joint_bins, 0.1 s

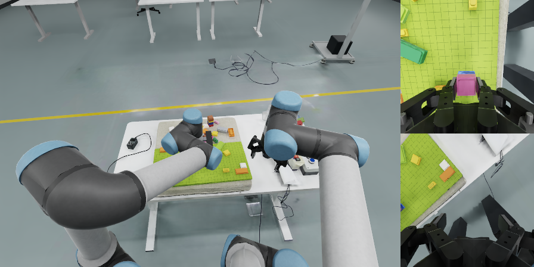R joints -203 -117 115 -88 -89 17, 332 -243 316, 1 1 -100, -65 -76 -1, 85. L joints -220 -79 109 -119 -90 51, 484 18 148, -1 0 -100, -100 1 1, 29. Camera -100 12 946, 69 -2 -72, -6 -100 -3

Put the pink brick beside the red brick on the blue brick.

128 128 128 128 128 128 255 127 130 131 122 128 125 1
